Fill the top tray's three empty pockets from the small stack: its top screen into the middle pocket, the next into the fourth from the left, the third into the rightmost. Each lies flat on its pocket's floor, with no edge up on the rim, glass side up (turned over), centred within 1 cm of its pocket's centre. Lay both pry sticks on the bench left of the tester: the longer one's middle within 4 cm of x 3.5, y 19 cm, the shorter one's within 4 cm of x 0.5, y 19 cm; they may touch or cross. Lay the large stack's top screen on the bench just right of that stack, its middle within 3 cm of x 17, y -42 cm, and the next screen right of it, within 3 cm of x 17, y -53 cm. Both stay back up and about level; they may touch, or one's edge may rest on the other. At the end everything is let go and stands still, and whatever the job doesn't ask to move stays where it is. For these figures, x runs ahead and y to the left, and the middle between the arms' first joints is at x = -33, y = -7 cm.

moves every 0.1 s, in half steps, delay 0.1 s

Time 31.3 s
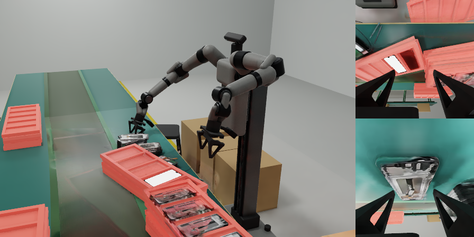C520 R434707752464591478548497412088e512608787 L532654571477597491533500406089e605573613

R494370517
R501382485503498503500
R510408444503492503500
R526452403503484499500
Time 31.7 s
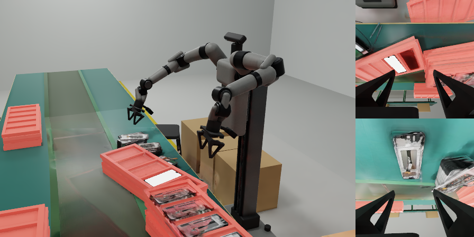C520 R433684750462590479549500413088e513597791 L532654571477597491533500406089e605573613

R537478375501480498500
R536490364501480498500e480522474
R539492363501478498500e476528466
R524524404498486499500
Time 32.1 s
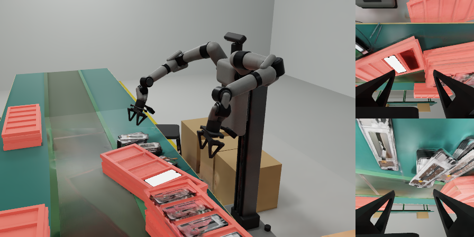C520 R439680724466590474561500421088e511598787 L532654571477597491533500406089e605573613

R519562447501492498500
R510568489
R510552502
R503524503
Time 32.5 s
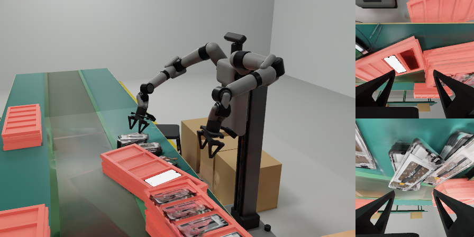C520 R442689716468590472565499424088e508604782 L532654571477597491533500406089e605573613

R501510504
hold
R502504501
R503504499
R503504499
R504504501
R504504501
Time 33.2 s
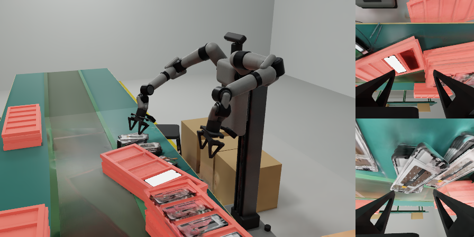C520 R441690717468591473564500423088e508605782 L532654571477597491533500406089e605573613

R504502501
hold
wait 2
R499504502500528500500
R501506504500554500500
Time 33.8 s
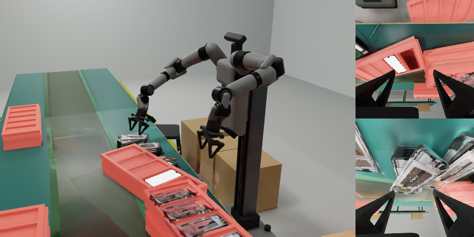C520 R441691717466591475558500419088e508605782 L532654571477597491533500406089e605573613

R506508502500564500500
R498506512502566501500
R498510512500556500500
R500512506501544498500
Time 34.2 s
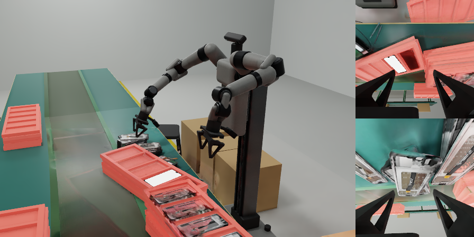C520 R442693717459590490523500403088e510608784 L532654571477597491533500406089e605573613

R501514504501524498500
R501514498500506500500
R499512497
R497512497
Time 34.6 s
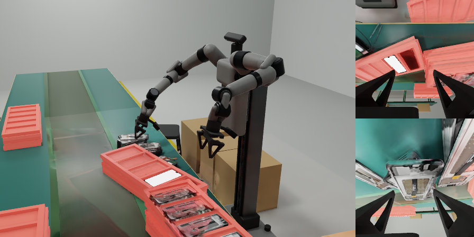C520 R442696719459591497508501400088e510610784 L532654571477597491533500406089e605573613

R494506498
R495500496
R495496496
R495496496
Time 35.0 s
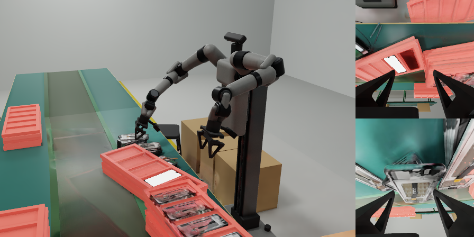C520 R443698719459591498508501400088e510611784 L532654571477597491533500406089e605573613

R495496496
R494496498
R496496499
hold
hold
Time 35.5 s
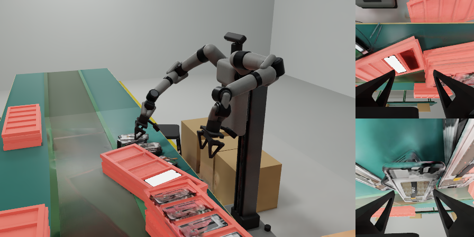C520 R442697719458591497508500400088e510611784 L532654571477597491533500406089e605573613

hold
R498500499500500500471
R498500499500500500471
R500500500500500500483
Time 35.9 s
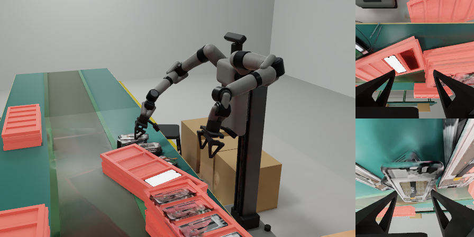C520 R442697719458591497508500400076e510611784 L532654571477597491533500406089e605573613

R500500500500500500484
R500500500500500500484
R500500500500500500484
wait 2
R500482500
R500462500
R503454499
R497458508
R500480513
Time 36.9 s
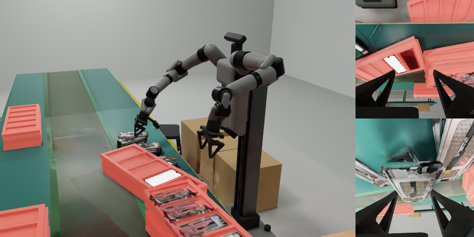C520 R442691716458590495509498400076e510609784 L532654571477597491533500406089e605573613

R502492507
R504498506
R504498506
R502498505
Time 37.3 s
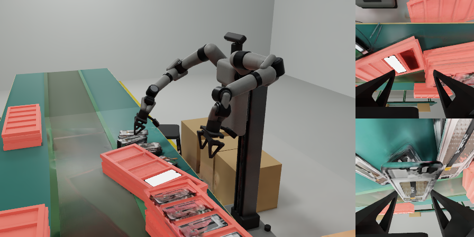C520 R442690717458590495509499400076e510607785 L532654571477597491533500406089e605573613

R501498503
hold
hold
hold
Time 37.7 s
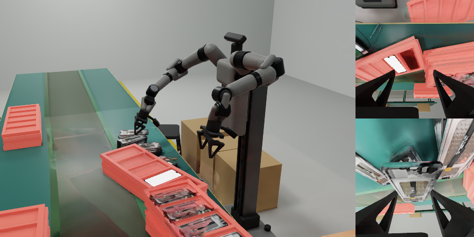C520 R442690717458591496508500400076e510607785 L532654571477597491533500406089e605573613

R492500527
R485500552500498500490
R470500595499494502490
R460502624499494502490
R454504645502496501490
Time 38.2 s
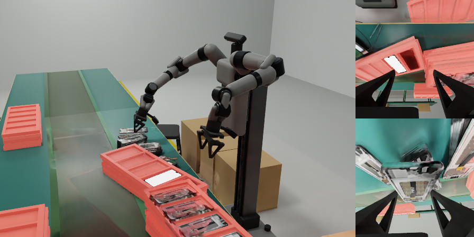C520 R438689732459591494512499401076e512603790 L532654571477597491533500406089e605573613

R459506643502494501490
R464508634500492500490
R468512631501492498490
R467510633503494499490
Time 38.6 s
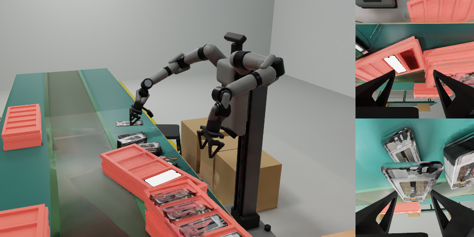C520 R429689760458591492517499401076e515601794 L532654571477597491533500406089e605573613

R468510629501494498490e499526502
R478536596e493544491
R493568566499496497490
R510600508496494494490
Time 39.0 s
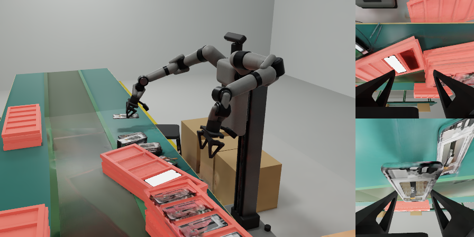C520 R422692785458590494518502402076e514606793 L532654571477597491533500406089e605573613

R509600482495496496490
R505576481
R503558486
R501540492
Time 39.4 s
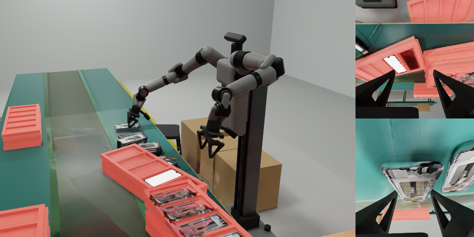C520 R423706784459591493519501402076e511615787 L532654571477597491533500406089e605573613

R503530491
R504520489
R505512493
R504508495500498500514
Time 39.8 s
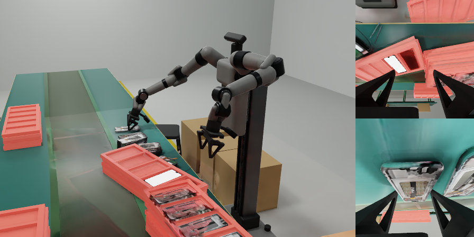C520 R423710783459591492519500402076e510618784 L532654571477597491533500406089e605573613

R504506495500498500514
R503506497500498500512
R504508495
R505508498
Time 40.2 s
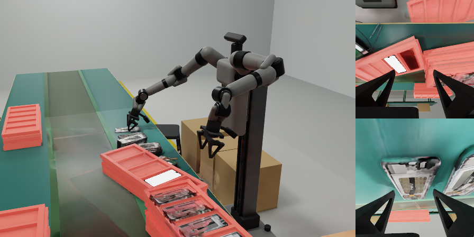C520 R422710783458591492520500402088e510618784 L532654571477597491533500406089e605573613

R504506499
R504504501
hold
hold
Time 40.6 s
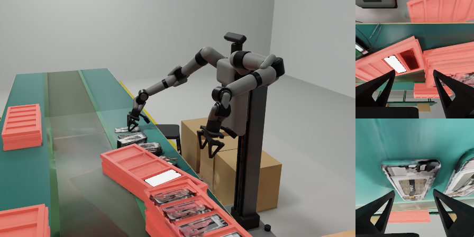C520 R423711783459591492520500402088e511618784 L532654571477597491533500406089e605573613

R501474498
R501446498
R495398507
R488364521
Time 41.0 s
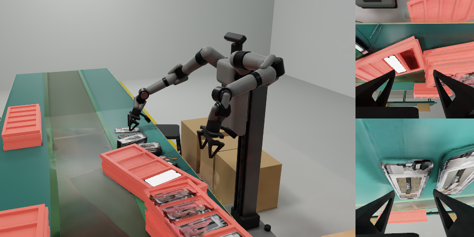C520 R425706779461591489522498402088e512614788 L532654571477597491533500406089e605573613

R502380484 L488502517501498503500
R522416440 L473504535505496504500
R543466403 L451506559509494505500
R546490389 L435508579512494507500
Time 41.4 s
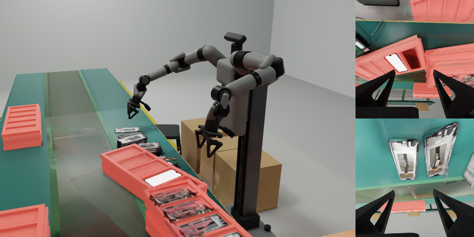C520 R427686772459591492520500402088e516600796 L529654574475597493537502407089e604573613

R543492386 L431510590514494507500
R540490383 L430508587514492507500
R535486385 L430508583514492507500
R539490380 L429506585512494509500
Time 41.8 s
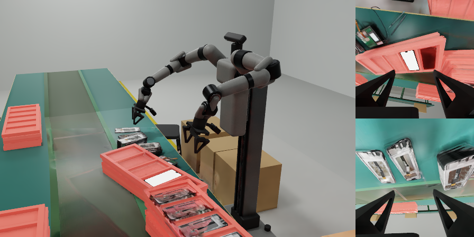C520 R437686749459591492520501402088e517599796 L516656591471596501542514410089e600576612

R546492368 L430508587512494509500
R546492368 L430508587514492507500e476528491
R544492373 L432506584514492507500e474532490
R544492371e479548463 L433512584514492507500
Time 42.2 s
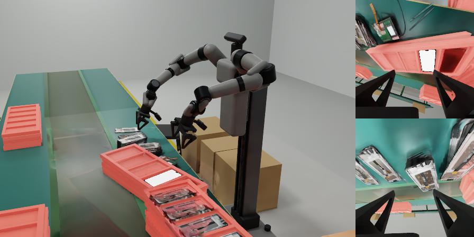C520 R446686725459591493520501402088e514603791 L502657608465593508546524415089e595580611

R547496370e478556454 L435512587512492507500
R549502369 L434510589514492507500
R539534410 L435512591515492505500
R523560447 L436514588515492505500
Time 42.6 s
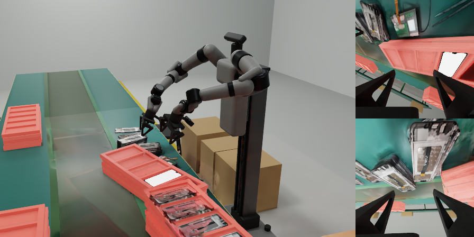C520 R454686700458590491520500402088e510612783 L488659624459590514550535421089e588586610

R507560488 L453512572511496504500
R501544503 L468510552508498503500
R499516497 L485506524
R498502495 L497504508
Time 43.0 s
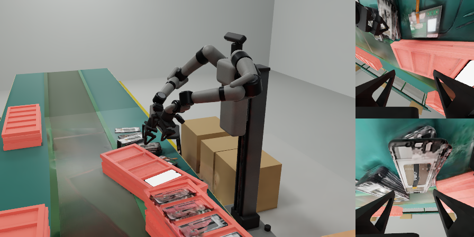C520 R456696697459591493520501402088e509619778 L478660637455587519551542425089e582592610

R498498493
R498498495 L503502499
R497498497
hold
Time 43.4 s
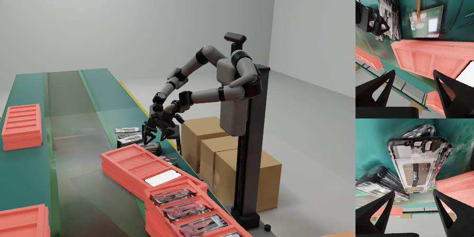C520 R456696697459591492520501402088e509619778 L478660637455587519551542425089e582592610

hold
R502514494
R505530491
R507530492
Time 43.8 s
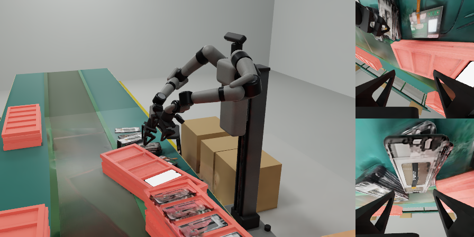C520 R455697696458590492520501402088e509620778 L478660637455588519551542425089e582592610

R508522496
R501514498
R500514500
R502510501
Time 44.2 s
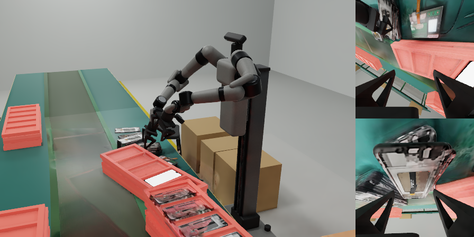C520 R456701696458591492520501402088e510622776 L478660637455588519551542425089e582592610

R503504499
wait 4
R502504501
R502504501
R500504500498502499471
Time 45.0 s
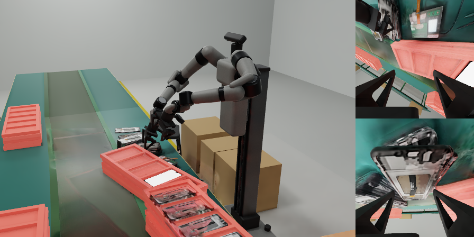C520 R456702695459591492520500402088e510623776 L478660637455588519551542425089e582592610

R500502500498502499471
R499500502500500500483
R499500502500500500484
R499500502500500500484
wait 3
R500484500
R500470500
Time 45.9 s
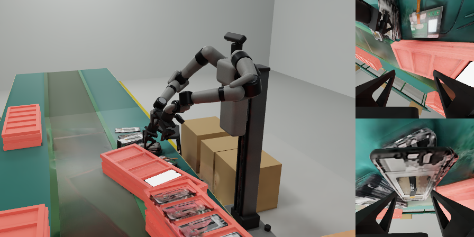C520 R457702695459591491520500402076e510622777 L478660637455588519551542425089e582592610

R501444496483500489490
R495424502466502481490
R488412504451504476490 L498500510513496505500
R496416501444502471490 L500498519526494510500
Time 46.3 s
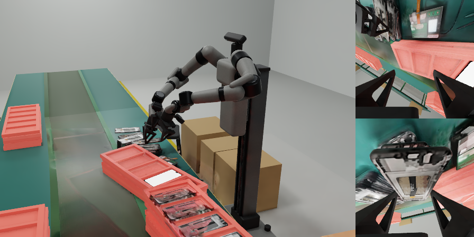C520 R457690693470591470518474405076e511618782 L478660638454587521552545427089e582593610

R506426483439500468490 L500496530544490518500
R508434471440502466490 L500494530557486525500
R516448457441502464490 L499496533561486524500
R518450443438500465490 L499496532561486524500
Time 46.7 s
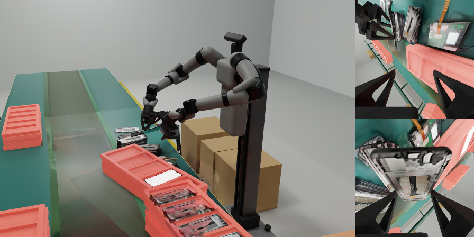C520 R458677689487577438508438422076e512616787 L478660646443570543548571449089e585596609

R519450430436500464490 L497492533561486526500
R522448423436500464490 L497494531561484524500
R521446425436500464490 L495494532563486525500
R520444426436500464490e509576446 L490492535563486527500
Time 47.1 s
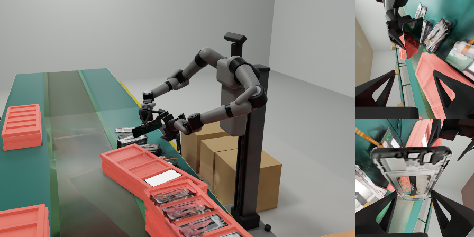C520 R461667677502544410489411456076e513625782 L478658653428535560537592490089e587605609

R515454442450500473490e509562452 L486496546539492516500
R514468456464500481490 L481498559515498505500
R507482479483498489490 L476490542e498544510
R498484493492500497490 L482492532e503544510
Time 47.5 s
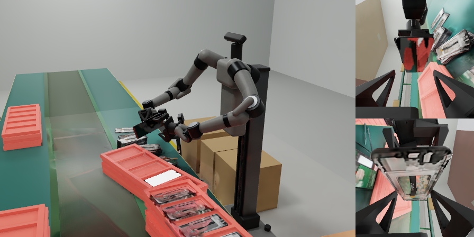C520 R465661667507516401473405483076e514635775 L475658662423514562528595514089e586616611

R494486498 L494504511
R496488499 L501508504
R496488499
R496488499
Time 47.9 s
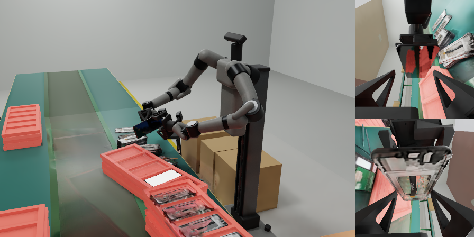C520 R465661666507514401472405484076e514636774 L473657665422513562528595515089e586621612

R496490499
R498494499
hold
hold
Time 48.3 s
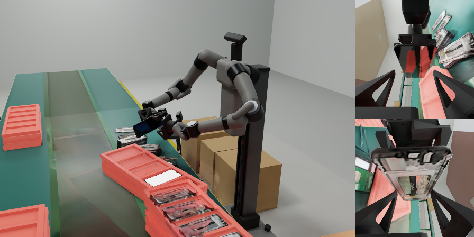C520 R464660666507513401472405485076e514636774 L474657665423513562528595514089e586621612

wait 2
L494502511
L488502521
L487500525
L490500522e498528510
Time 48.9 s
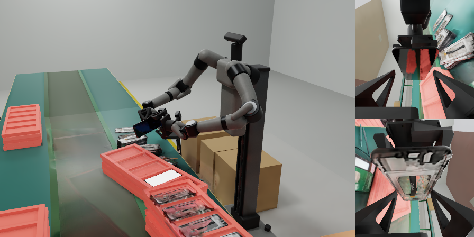C520 R464660666507513401472405485076e514636774 L471656667422513562527595514089e585623613

L495502513e502522507
L500502506
L500500500502500501471
L500498500502500501471
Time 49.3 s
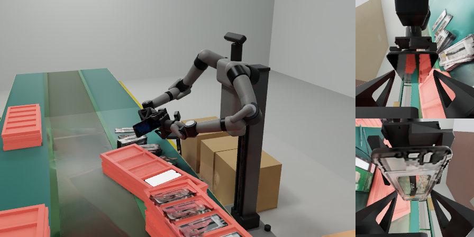C520 R464660666507513401472405485076e514636774 L471658669422513562528595514077e585625614

L501498503500500500484
L501498503500500500485
L501498498500500500485
L500498500500500500485
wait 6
R500502500500500500514
R500500500500500500514
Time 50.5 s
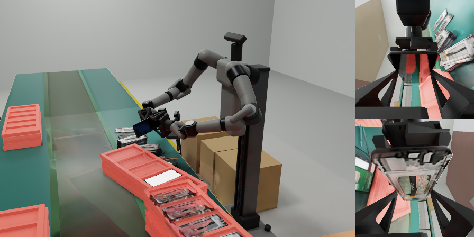C520 R464660666507513401472405485077e514635774 L471657669422513562527595514076e585625614

R500502500500500500512
hold
hold
hold
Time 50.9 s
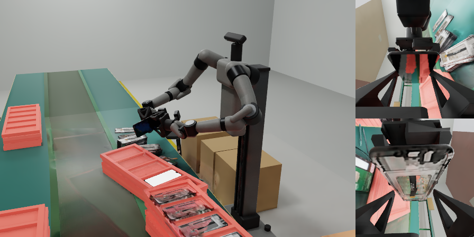C520 R464659666507513401472405486088e514635774 L471657669422513562527595514076e585624613

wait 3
R491504518504500501500 L509500480
R482506538506500502500 L519502460
R482524544531498515500 L517506436472500488490
R481542546556500529500 L506510417446498478490
R490546541567498537500 L501502409434500476490
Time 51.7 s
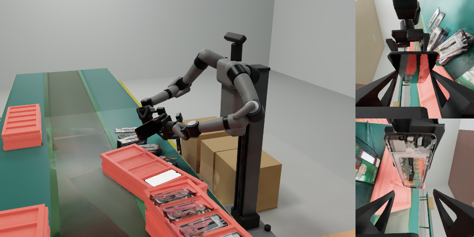C520 R461663672504531405482407469088e513630778 L474661659425531558537593497076e587617611

R492546540566496536500 L502498418435502479490
R490552545566498535500 L503504416436500477490
R490548545566500535500 L505506417436500477490
R491544543566498536500 L504506418436500477490
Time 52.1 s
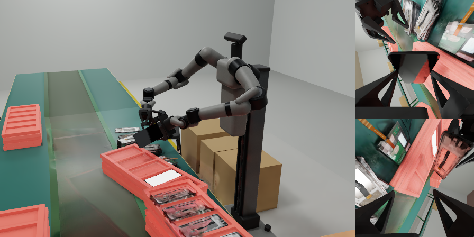C520 R460672679493569428504428431088e511621783 L475662641434566536551574457076e588604608

R488544545566498536500e496480501 L504504418438500478490
R486544544566500536500e495490492 L502504418438500478490
R491544542564500534500 L502504418439500476490
R492542535564498534500 L502508424439502476490
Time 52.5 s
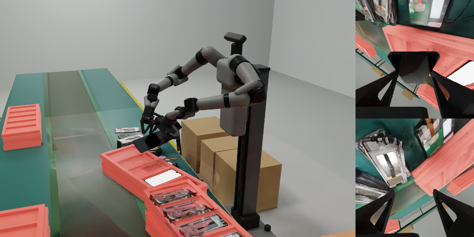C520 R457682689473590467517470406088e510617781 L476664623448585500562537431076e586598609

R491536524564498536500 L502508430439502476490
R495550513537498522500 L496524446454502481490
R497568509511500506500 L491536461467502486490
R498562512 L492554480484502492490
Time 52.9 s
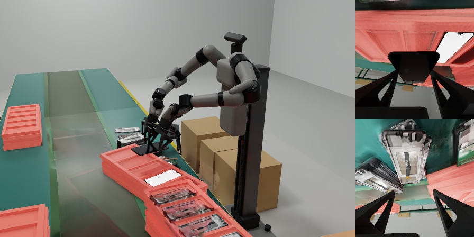C520 R456689690458590489522499403088e508619776 L476667611459587471564505423076e581599610

R502550511 L491564497
R503524503 L493554502
R503510499 L495540502
R502506501 L494516506
